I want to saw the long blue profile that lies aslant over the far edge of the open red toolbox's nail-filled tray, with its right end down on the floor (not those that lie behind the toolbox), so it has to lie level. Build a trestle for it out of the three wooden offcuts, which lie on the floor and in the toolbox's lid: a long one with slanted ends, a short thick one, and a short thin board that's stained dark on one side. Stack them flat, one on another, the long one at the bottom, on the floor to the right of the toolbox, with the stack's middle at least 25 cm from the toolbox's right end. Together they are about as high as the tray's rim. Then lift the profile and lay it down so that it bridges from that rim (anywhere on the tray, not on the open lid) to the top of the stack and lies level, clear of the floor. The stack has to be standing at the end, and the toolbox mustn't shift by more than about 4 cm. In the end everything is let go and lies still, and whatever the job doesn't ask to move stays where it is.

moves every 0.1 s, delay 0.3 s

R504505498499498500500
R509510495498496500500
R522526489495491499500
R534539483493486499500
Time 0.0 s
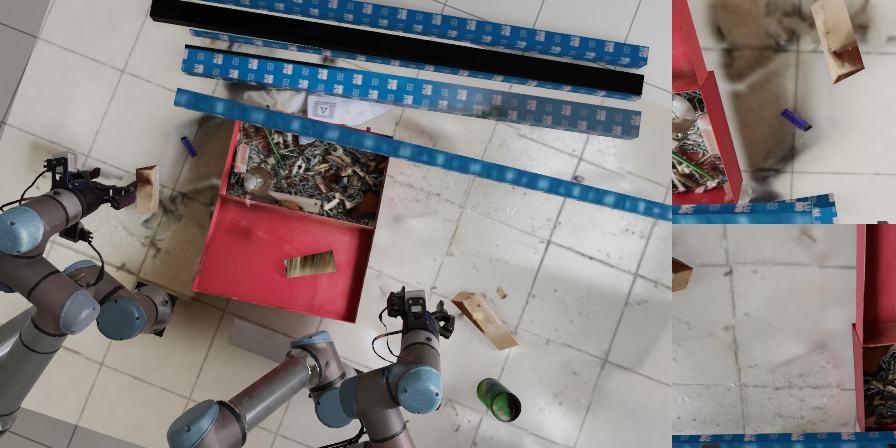C587 R552776224518587545407500537088 L375776293519588544407502536088

R548556476490481498500
R559568470488476498500
R566577466487473498500
R571582463486471498500
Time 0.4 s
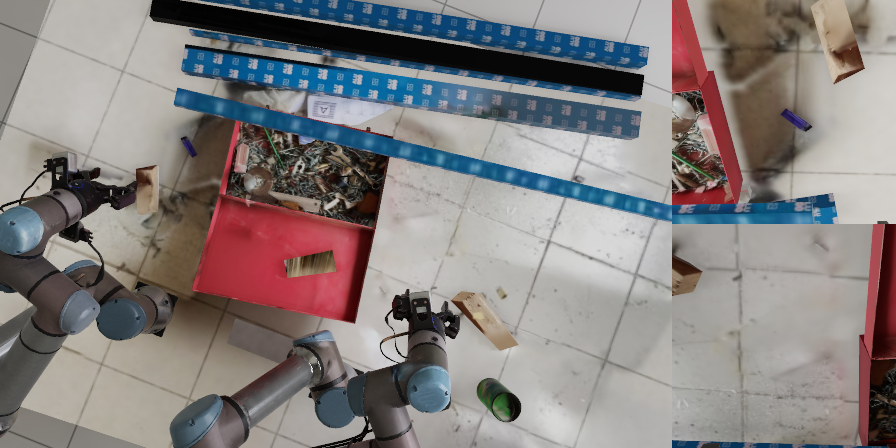C587 R557781222516589543405502531088 L375776293519588544407502536088

R573584461486471498500
R574585461486471498500
R574586460486472498500
R574586461487473498500
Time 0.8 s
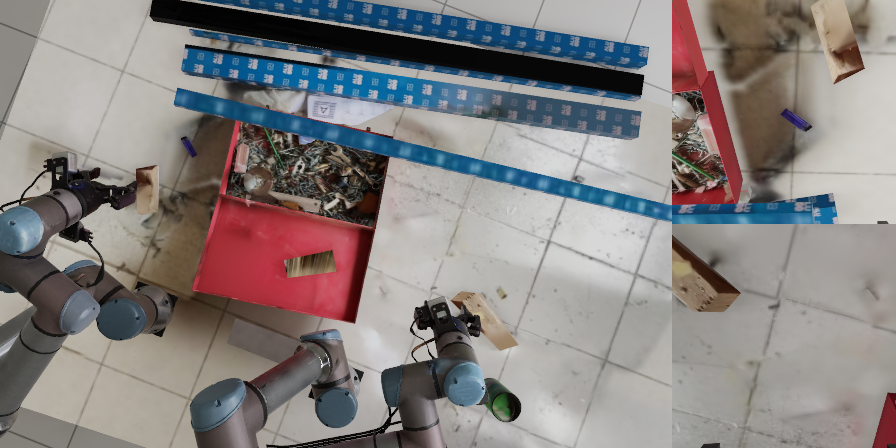C587 R572798214509593536401506510088 L375776293519588544407502536088

R574586461487474498500
R574586461486473498500
R574586460485471498500
R575586460484468497500
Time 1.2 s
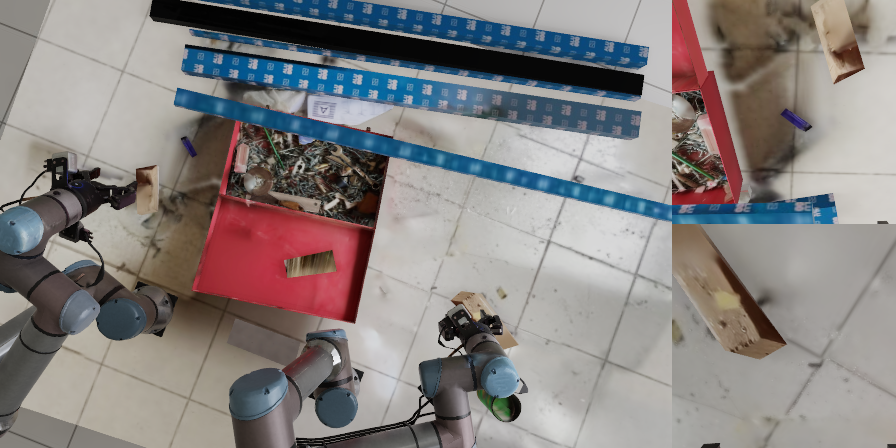C587 R590819205503596527401507485088 L375776293519588544407502536088

R574586461483467497500
R572586463484467497500
R560581469486473498500
R548576475489479498500
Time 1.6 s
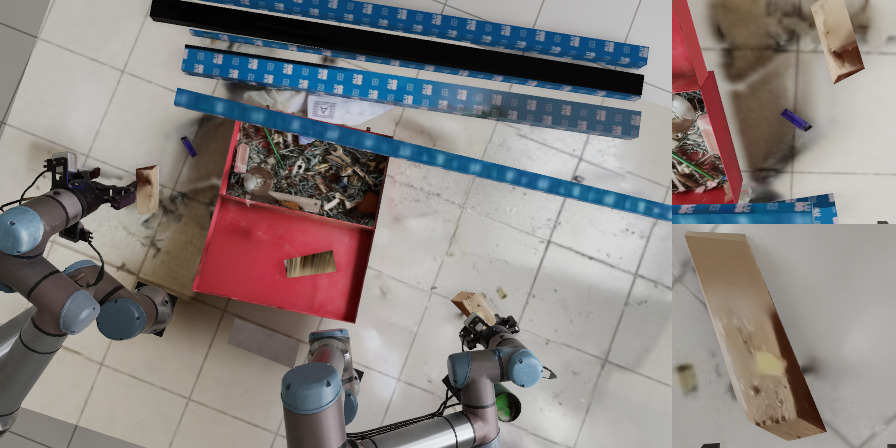C587 R606837197500599517407506465088 L375776293519588544407502536088

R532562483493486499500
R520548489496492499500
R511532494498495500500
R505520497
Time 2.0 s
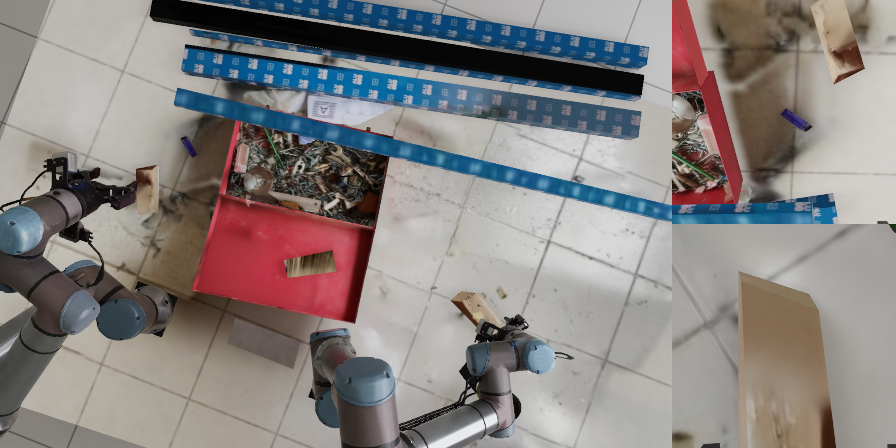C587 R622857188499600504419502442088 L375776293519588544407502536088

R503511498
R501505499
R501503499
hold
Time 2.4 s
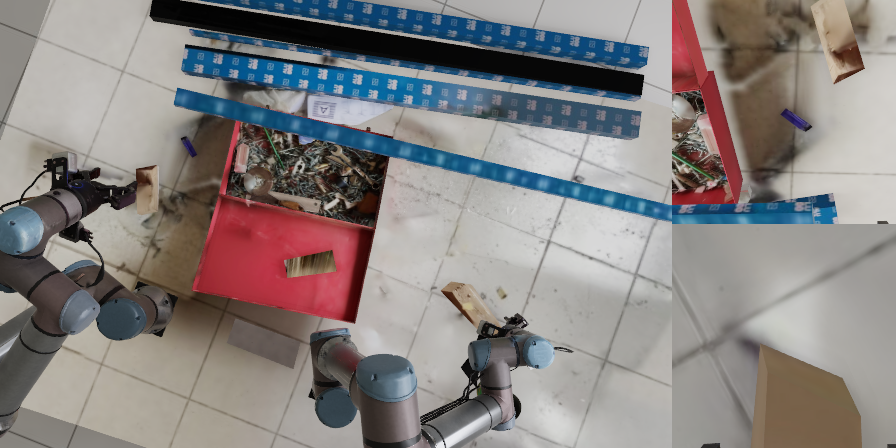C587 R626868186500600501423500436088 L375776293519588544407502536088

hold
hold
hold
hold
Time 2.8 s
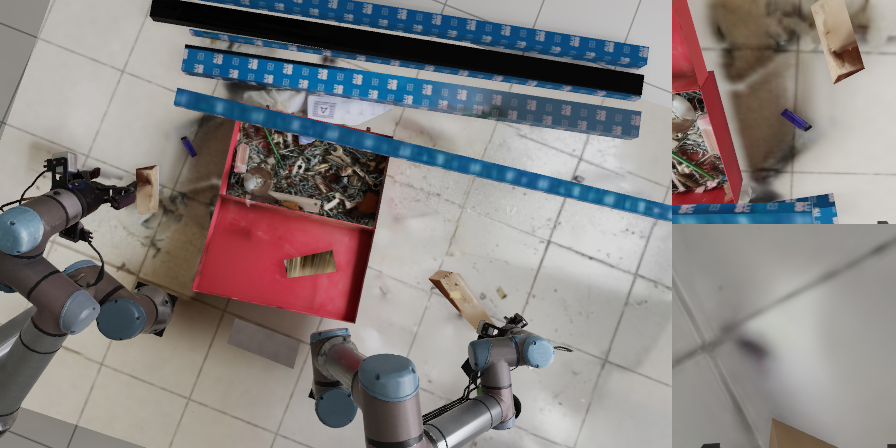C587 R627869186499600500423500436088 L375776293519588544407502536088

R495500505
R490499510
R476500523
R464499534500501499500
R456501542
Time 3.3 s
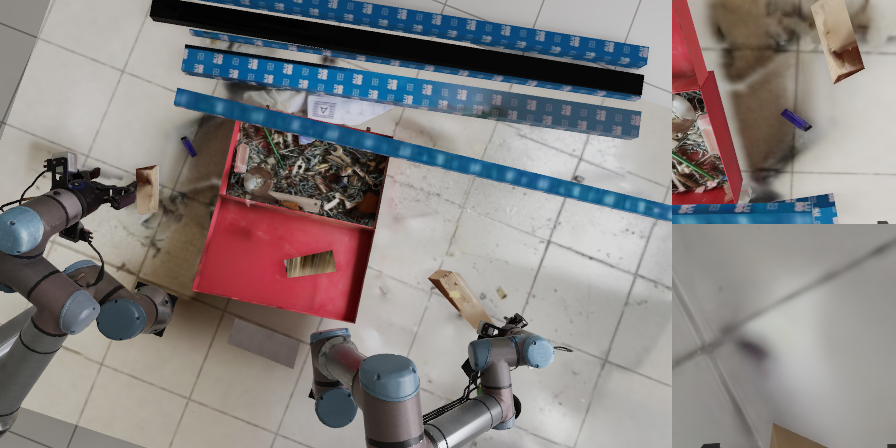C587 R627869186499600500423500436088 L375776293519588544407502536088

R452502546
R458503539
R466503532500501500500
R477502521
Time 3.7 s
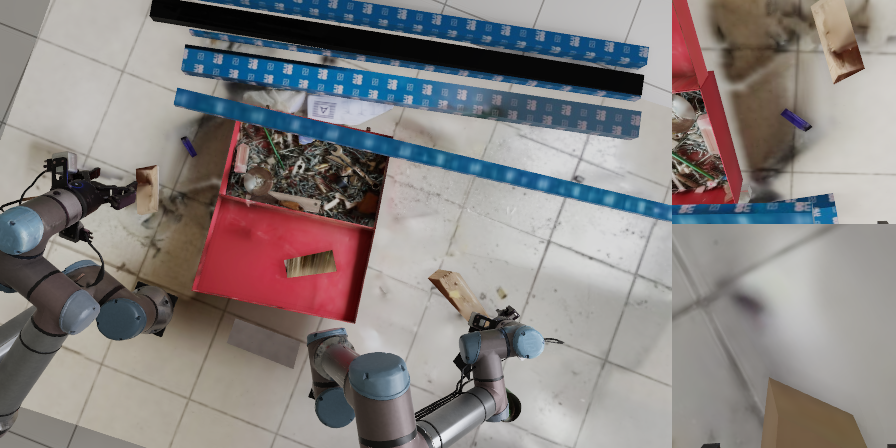C587 R621870191500600500423500436088 L375776293519588544407502536088

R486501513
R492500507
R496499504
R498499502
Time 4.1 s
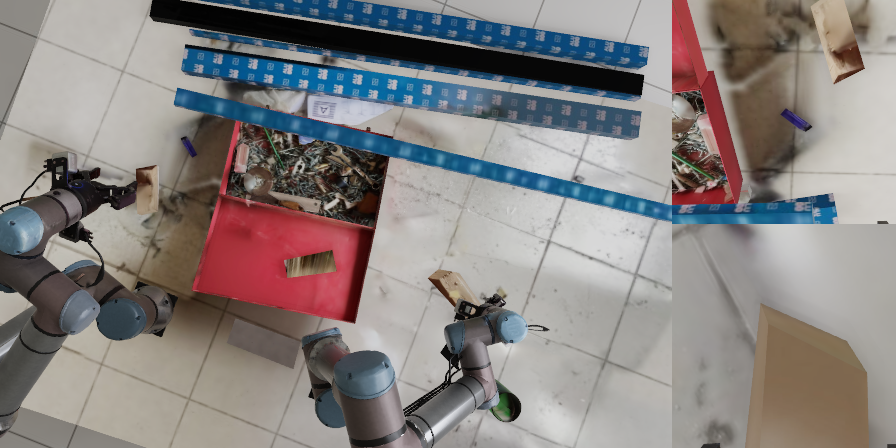C587 R611871201500600500423500436088 L375776293519588544407502536088

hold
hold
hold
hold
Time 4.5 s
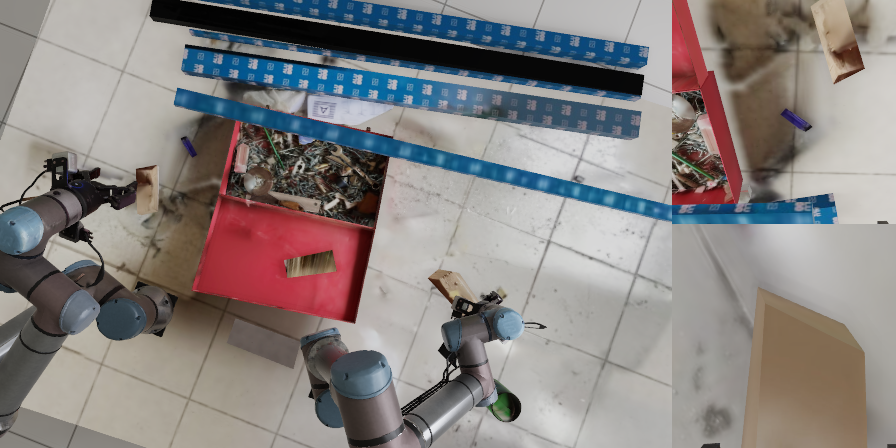C587 R609871203500600500422500437088 L375776293519588544407502536088

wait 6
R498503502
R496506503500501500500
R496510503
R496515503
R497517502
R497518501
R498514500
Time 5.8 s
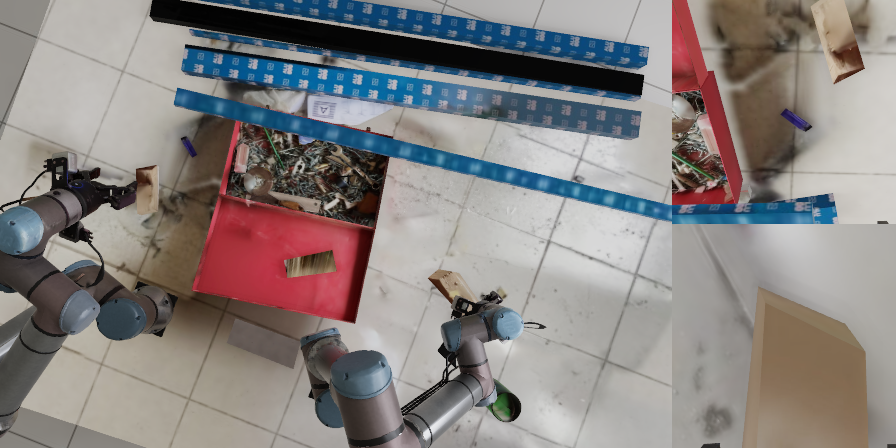C587 R609871203500600500422500437088 L375776293519588544407502536088

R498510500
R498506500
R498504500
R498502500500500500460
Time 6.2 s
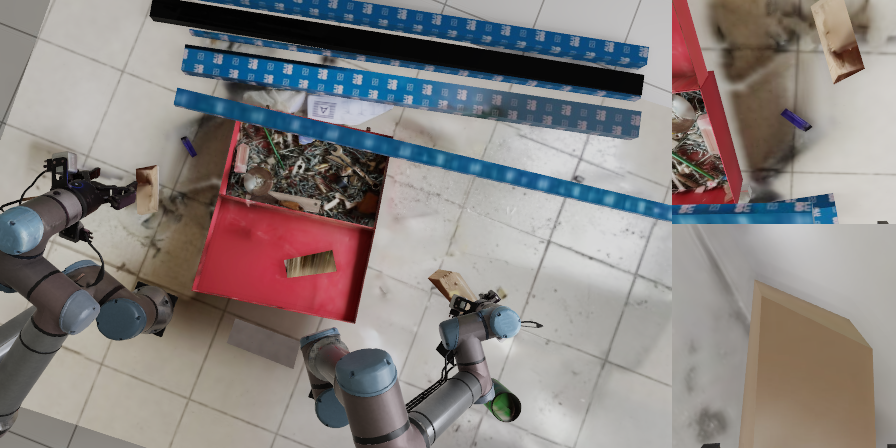C587 R609875203500600500422500437088 L375776293519588544407502536088

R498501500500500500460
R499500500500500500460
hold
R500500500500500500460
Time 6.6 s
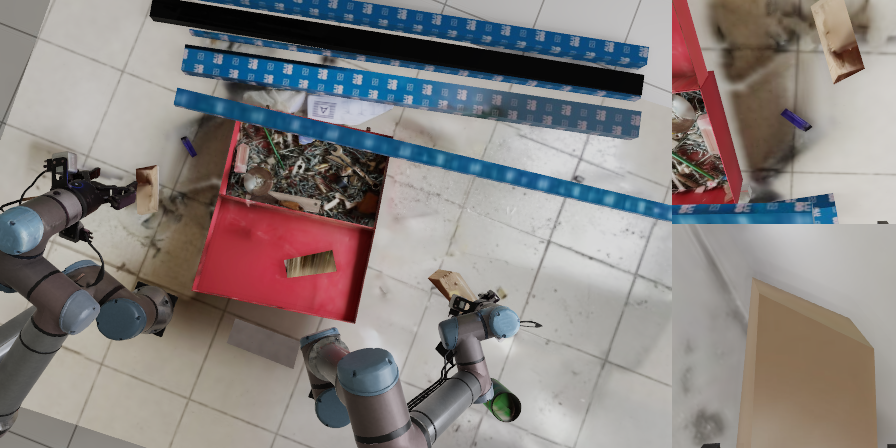C587 R609876203500600500422500437087 L375776293519588544407502536088

R499500500500500500460
R500494500500500500460
R500487500
R500472502
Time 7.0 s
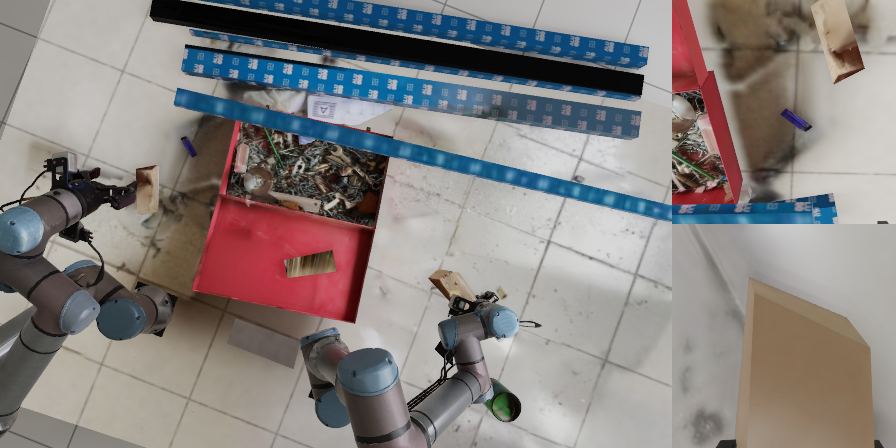C587 R609876203500600500422500437073 L375776293519588544407502536088

R501457505
R502455512500492499460
R502458518500484499460
R503467531500471499460
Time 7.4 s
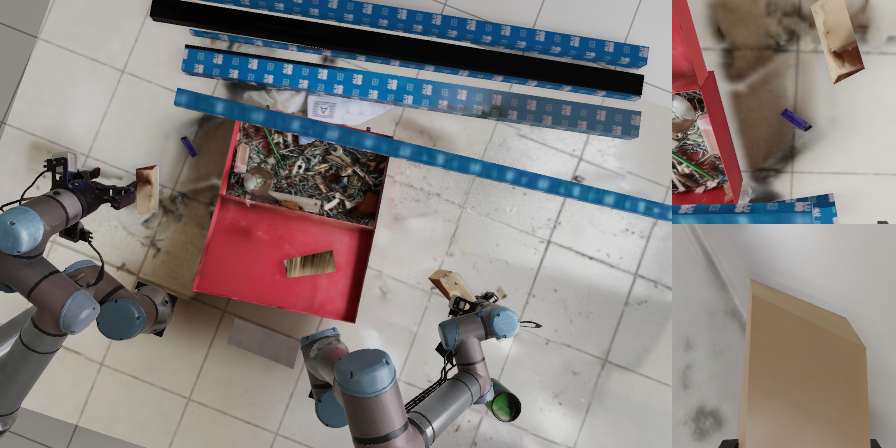C587 R608874203500600500422500437070 L375776293519588544407502536088

R504475543500461500460
R505481557500451500490
R505486567500444500490
R505490569500439500490
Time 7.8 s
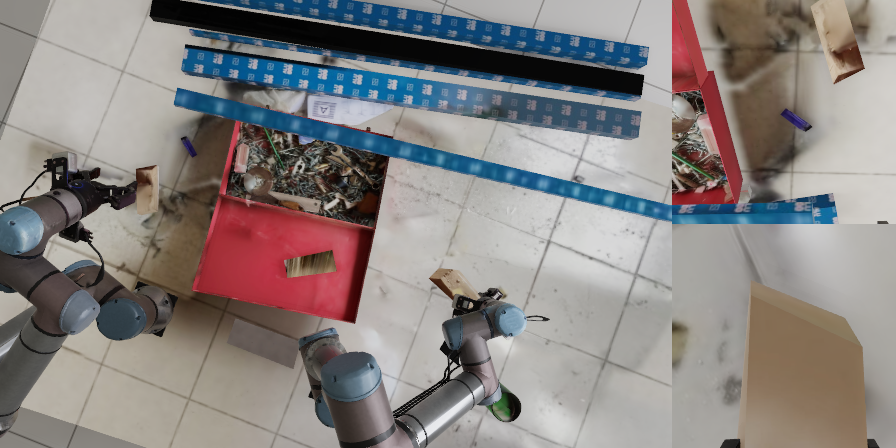C587 R609865206500600500427500431068 L375776293519588544407502536088

R504493568500436500490
R504497560500435500490
R503500552500435500490
R503503547500435500490
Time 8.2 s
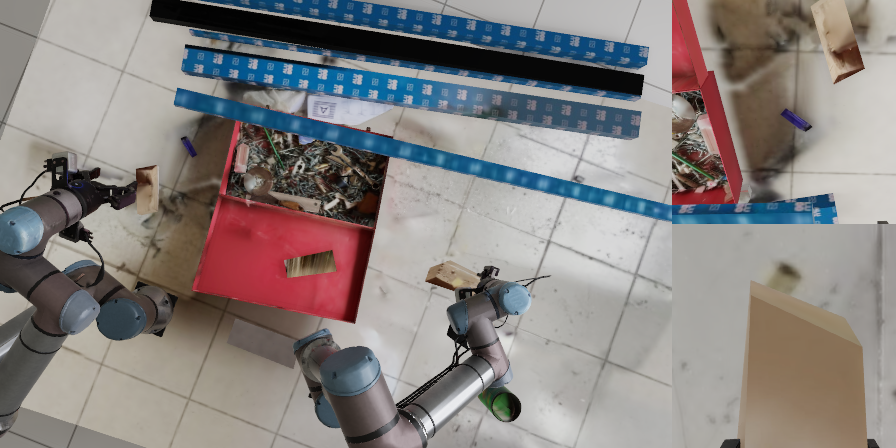C587 R610860220500600500461500408068 L375776293519588544407502536088

R503505545500434500490
R503508549500434500490
R504510554500433500490
R504513562500435500490
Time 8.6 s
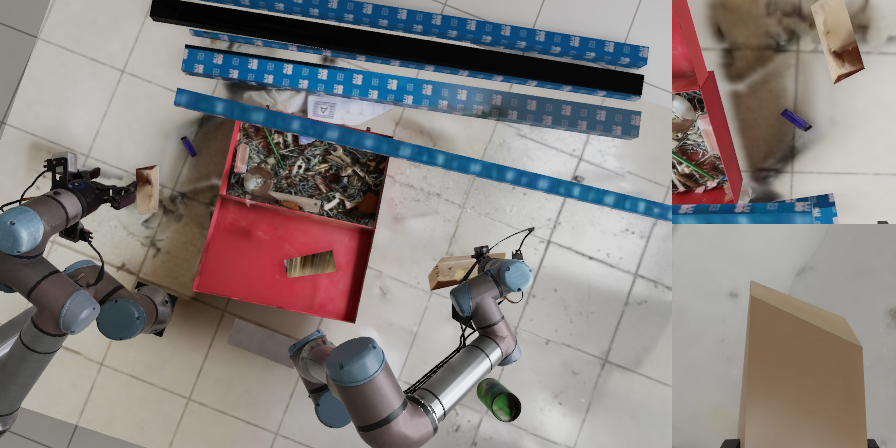C587 R611860235500600500521500402068 L375776293519588544407502536088

R504515568500436500490
R504515568500443500490
R504514565500450500490
R503512553500461500490
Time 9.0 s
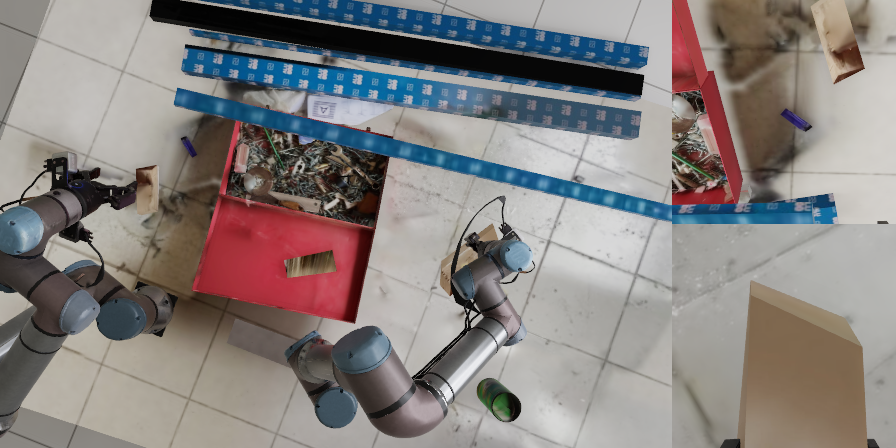C587 R612863247499600500570500428068 L375776293519588544407502536088

R503509542500471500490
R502506528500481500490
R501503517500489500490
R501501509500494500490
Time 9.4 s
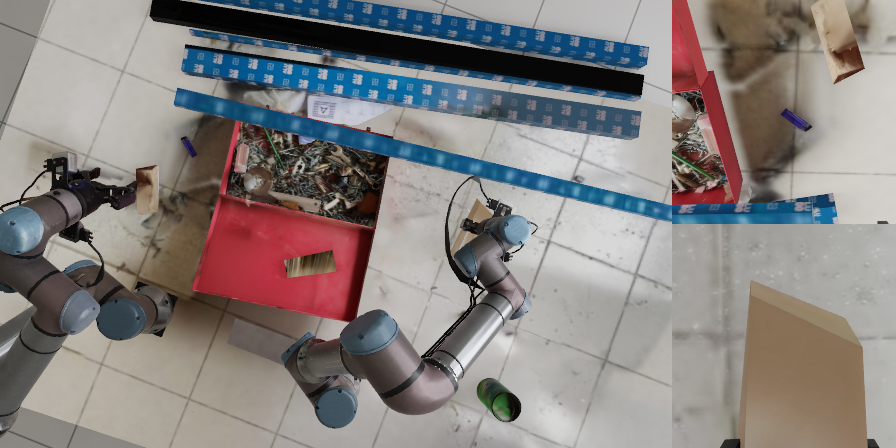C587 R613866261499600500592501461068 L375776293519588544407502536088

R500500505
R500500502
hold
hold
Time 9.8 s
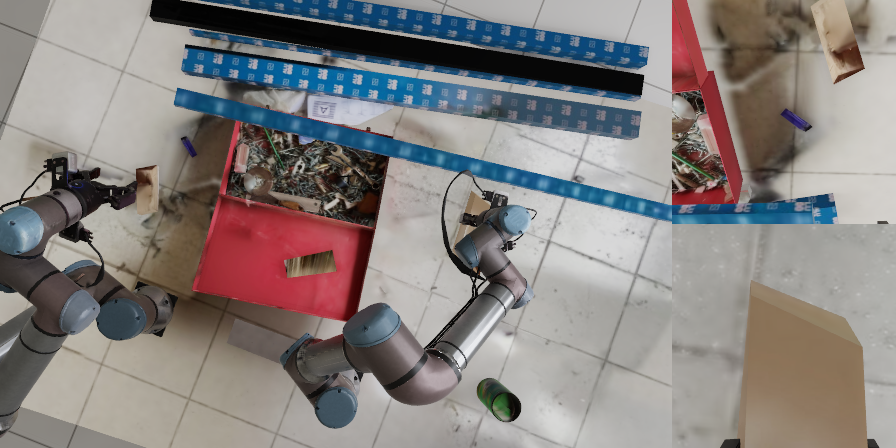C587 R613867268499600500597501475068 L375776293519588544407502536088

hold
R501503501500500503490
R501507501501500505490
R501510501501500507490
R502512500501500507490
R502513500500500505490
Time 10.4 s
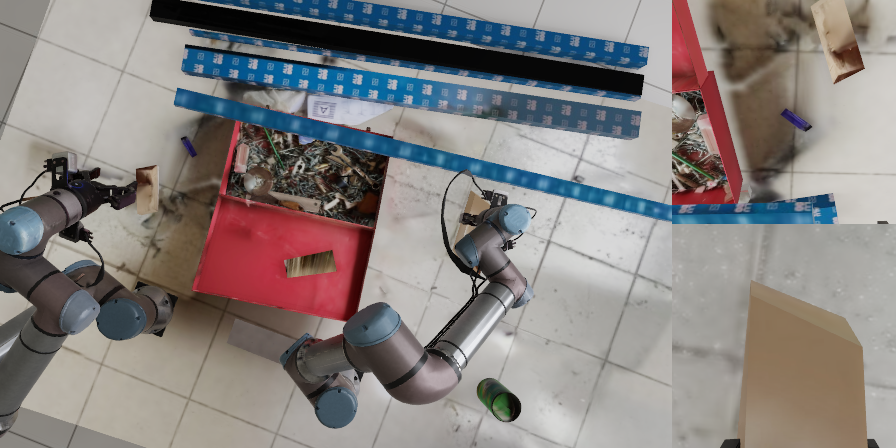C587 R613868268499600500597501476068 L375776293519588544407502536088

R501513500500500503490
R501509500
R501506500
R501503500500501500520
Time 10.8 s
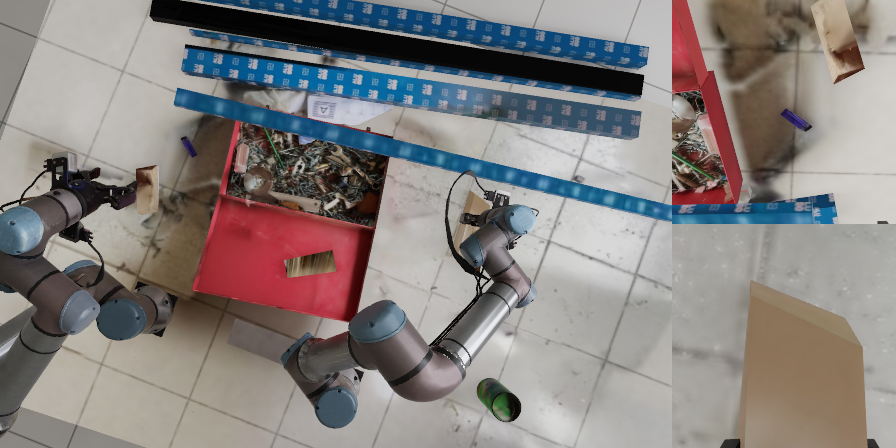C587 R613871268493600500597507477068 L375776293519588544407502536088

R501502500500501500520
R501502500500501500520
R501501500500500500520
R501501500500500500514
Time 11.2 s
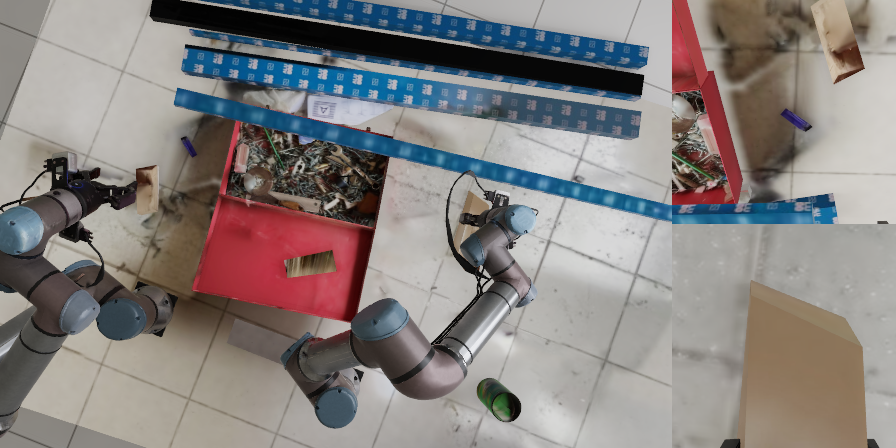C587 R613872268492600500597507476068 L375776293519588544407502536088

hold
hold
hold
R500493500
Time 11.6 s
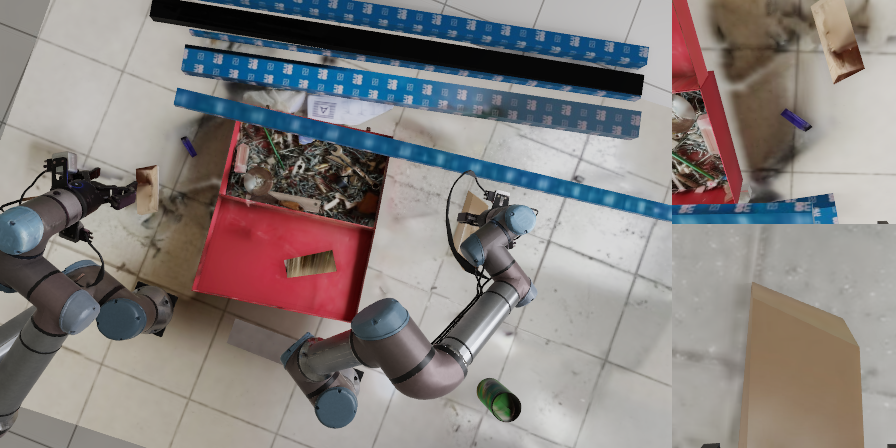C587 R613873268492600500597507476088 L375776293519588544407502536088

R500486500
R496469499
R492454498500501500500
R472450493499507499500
R454452489499513499500
R430457482498518498500
R412462477497521498500
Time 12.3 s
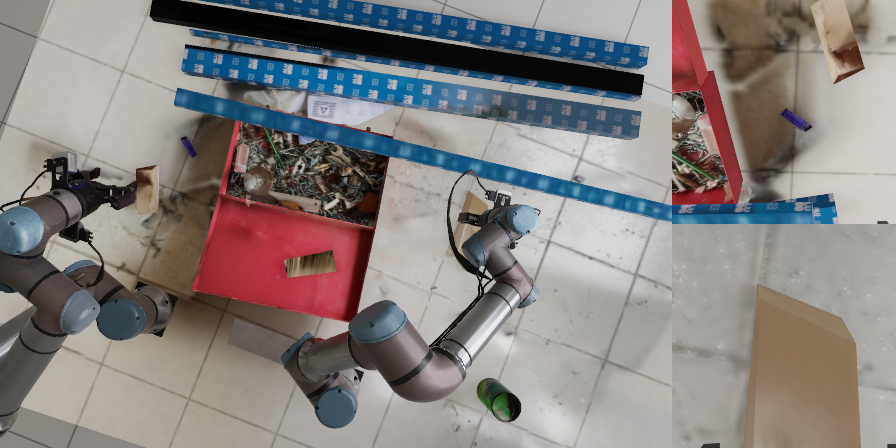C587 R612867268492600500597508476088 L375776293519588544407502536088

R399466473497523498500
R393468472497524498500
R389472470497526498500
R387474470497528497500
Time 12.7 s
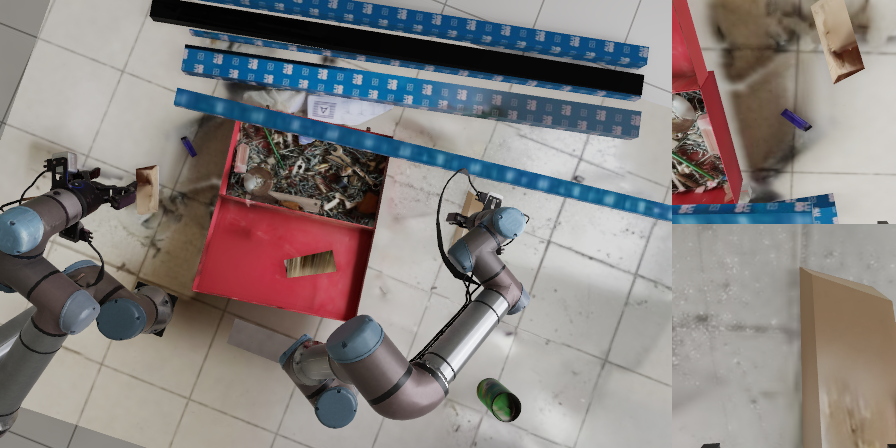C587 R598856265493600500593506463088 L375776293519588544407502536088

R386480469497532497500
R385485468496535497500
R384492468496536497500
R384497467496537497500
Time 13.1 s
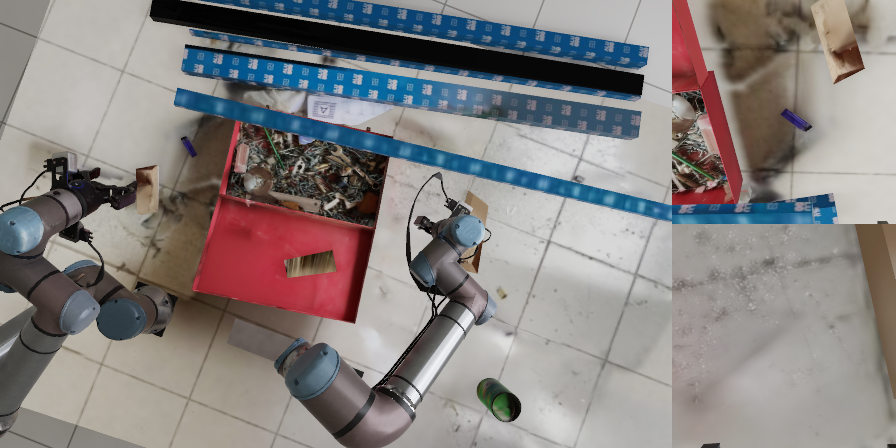C587 R572849259495600498583503444088 L375776293519588544407502536088

R384502467496535497500
R384506467496533497500
R384509467496530497500
R384511467497527498500
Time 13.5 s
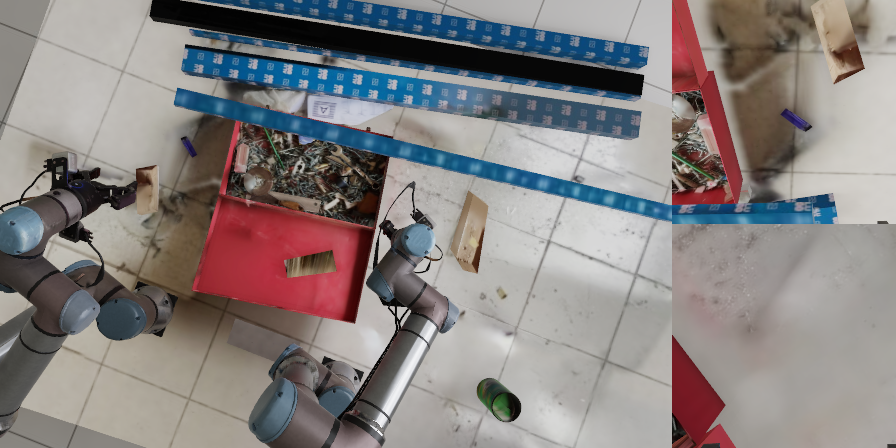C587 R544846252497600496563499422088 L375776293519588544407502536088

R386514468497526498500
R388516468497525498500
R404524472498522498500
R419532476498520498500
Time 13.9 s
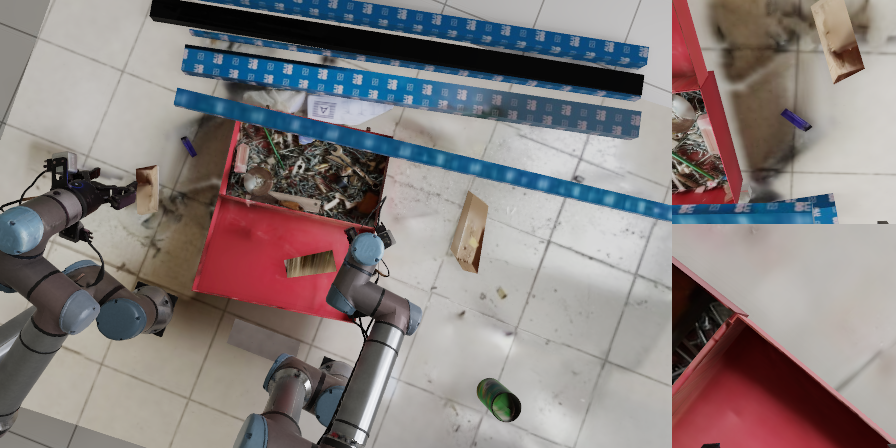C587 R516848245498600494541495409088 L375776293519588544407502536088

R444533483499514499500
R464532488499509499500
R479523493499505500500
R489515496
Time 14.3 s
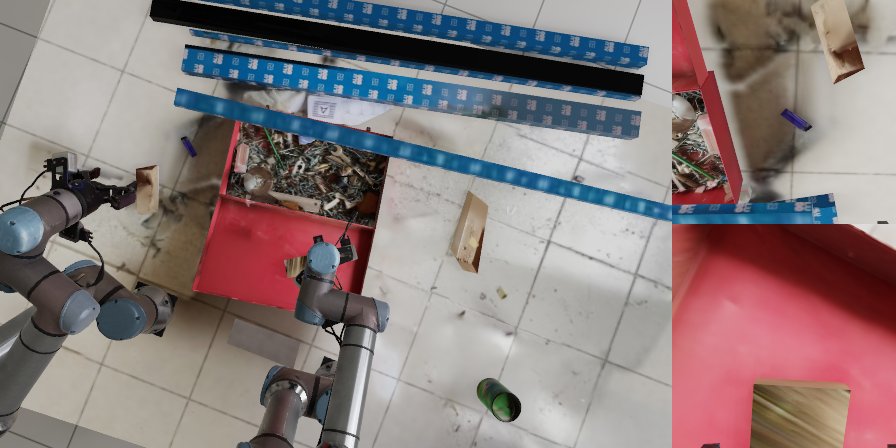C587 R492853238498600492523493403088 L375776293519588544407502536088

R494509497
R497505498
R499502498
R499501499
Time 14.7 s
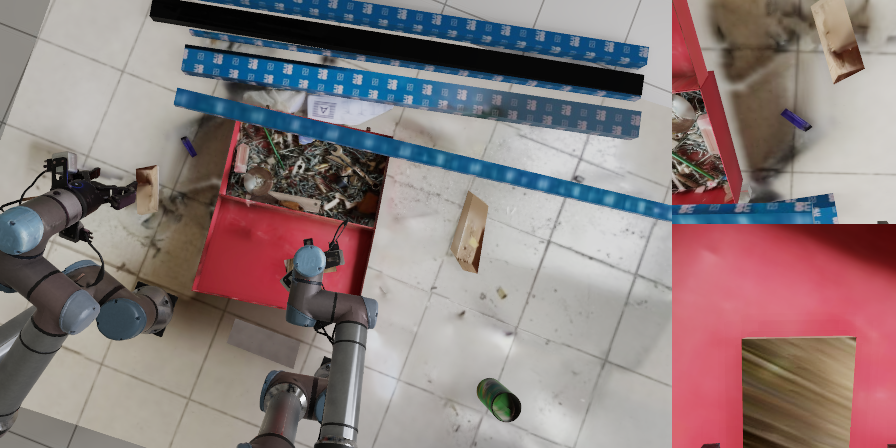C587 R485859236498600492517492402088 L375776293519588544407502536088

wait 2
R499506500
R498511501
R498516501
R498518499
R499515499
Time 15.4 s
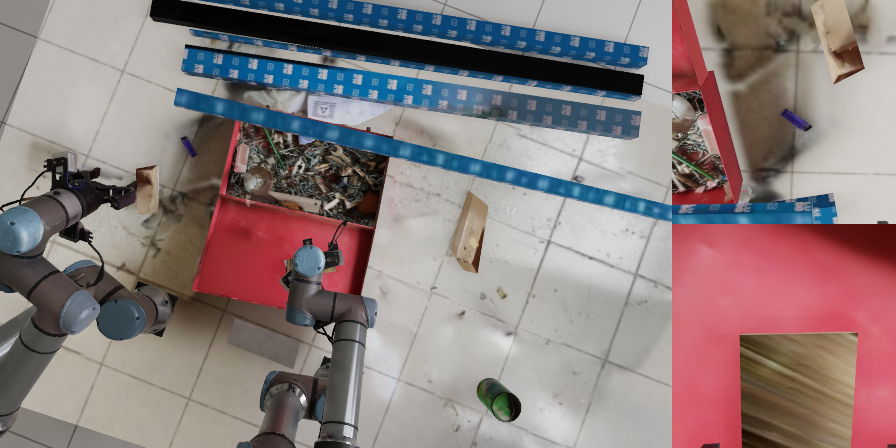C587 R485860236498600492517492402088 L375776293519588544407502536088

R499510499
R500506499
R500503499
R500501499500500499460
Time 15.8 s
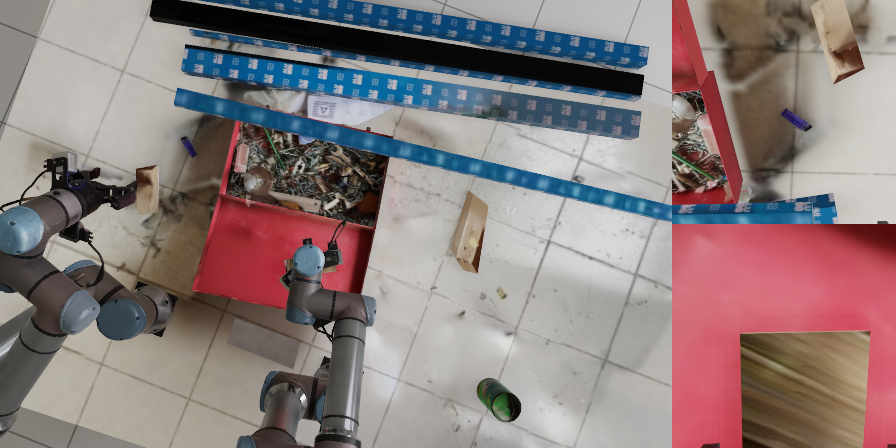C587 R484864237498600492517492402088 L375776293519588544407502536088

R500500499500500499460
R500499499500500499460
hold
R500500499500500500460
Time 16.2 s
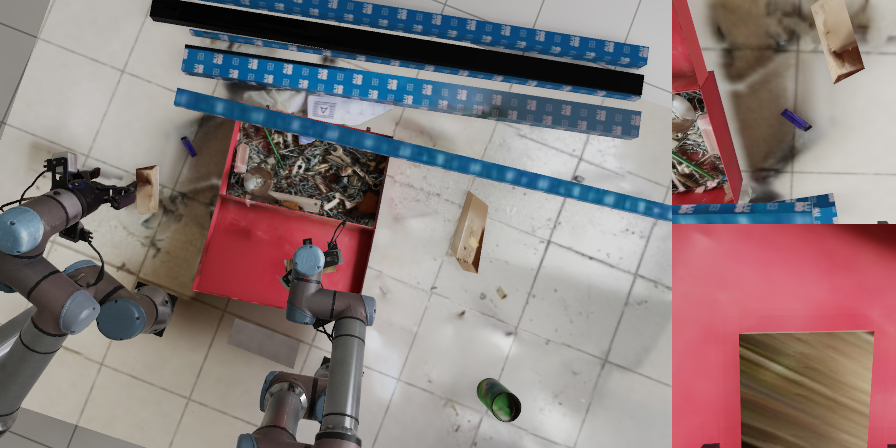C587 R484865237498600492517492402088 L375776293519588544407502536088

R500500499500500500460
R500500499500500500460
R500493500500500500460
R500487500
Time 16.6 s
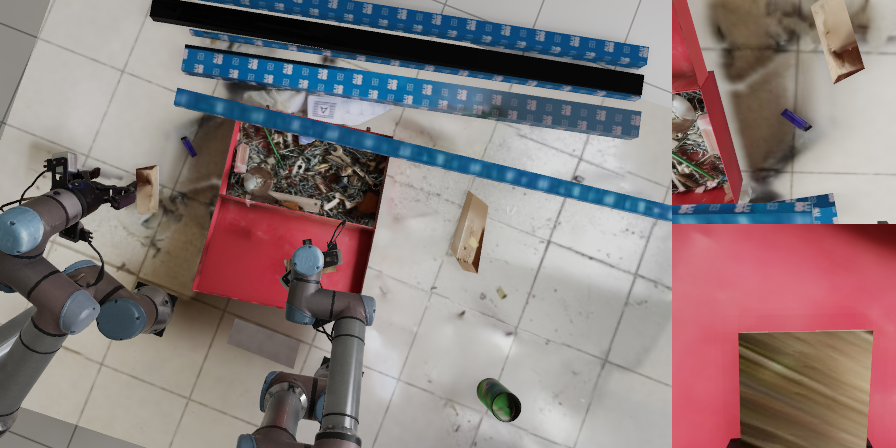C587 R484865236498600492517492402062 L375776293519588544407502536088

R503470501
R506455502
R523451505501495500490
R539452508501490500490
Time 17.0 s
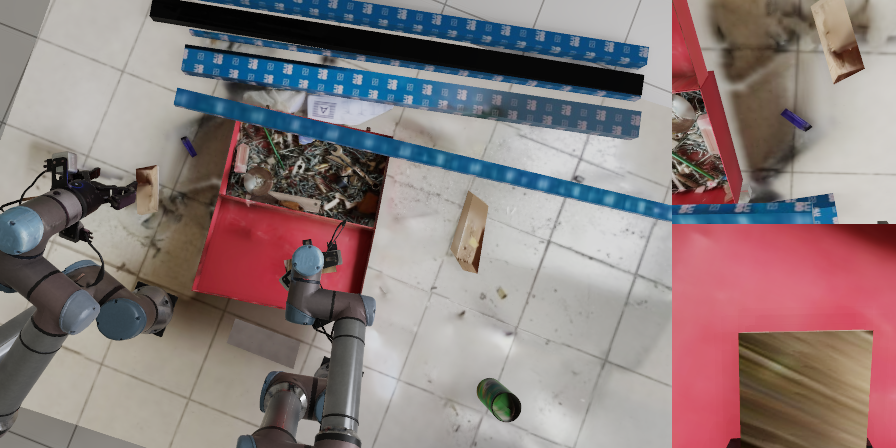C587 R484864236498600491517492402062 L375776293519588544407502536088

R563458513502483500490
R582465516502478500490
R597472519503474500490
R606477520503472500490
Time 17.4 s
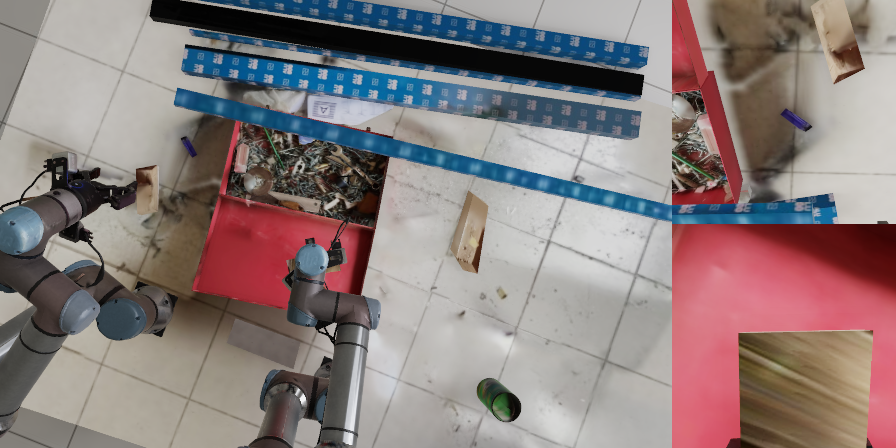C587 R489854238498600492520492402062 L375776293519588544407502536088

R611482521503471500490
R613486521503471500490
R614492521503470500490
R615496522503469500490
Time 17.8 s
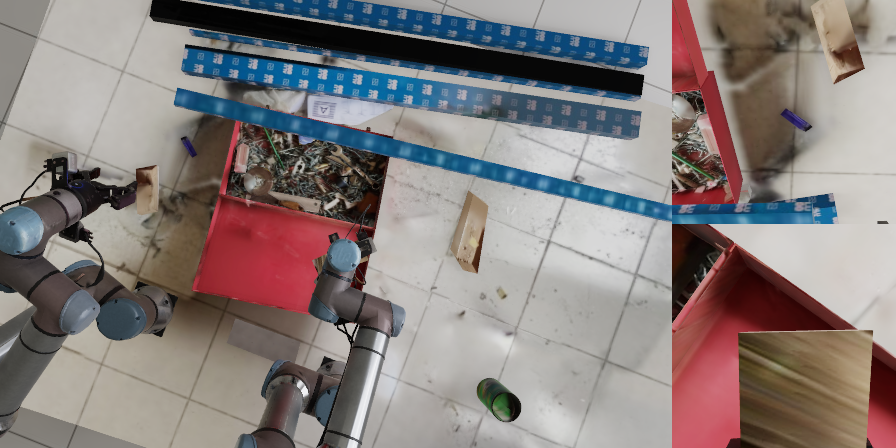C587 R510846242500600494540495408062 L375776293519588544407502536088

R615502521503468500490
R615507521503468500490
R614514521503469500490
R614518521503470500490
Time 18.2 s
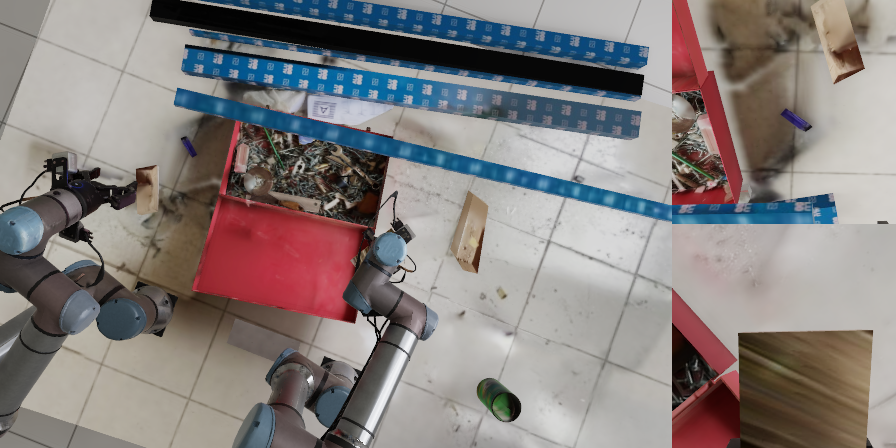C587 R534844247500600496559497419062 L375776293519588544407502536088

R613524521503471500490
R612527521503472500490
R609531521503473500490
R607533520503473500490
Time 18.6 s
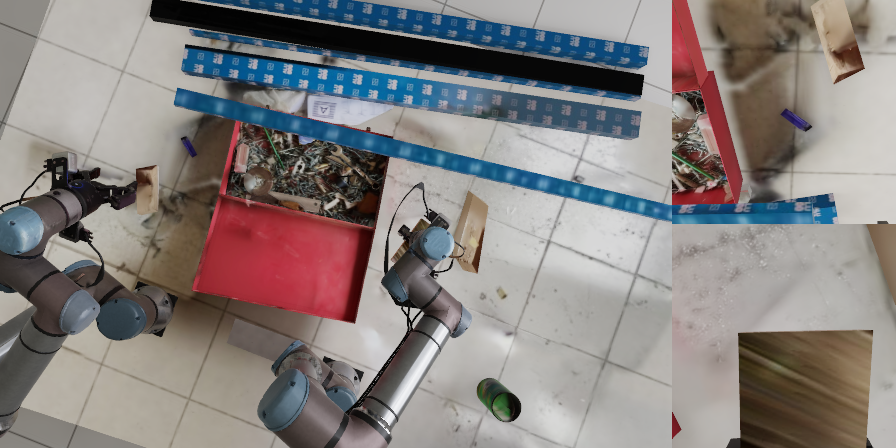C587 R564847253501600499580499440062 L375776293519588544407502536088

R596531518502476500490
R585529516502478500490
R565523512502483500490
R549517509501487500490
